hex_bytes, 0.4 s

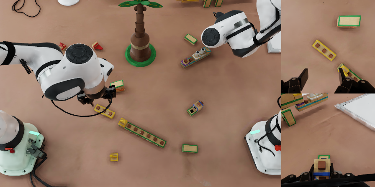R 399 998 748, 44 71 56, 79 -1 -61, 32. L -174 884 348, 1 100 0, 98 -1 22, 65. Camera 1048, -2 92 40, 100 2 0

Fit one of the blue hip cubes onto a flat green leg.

8048027FA800800800FFF800800800800800800471
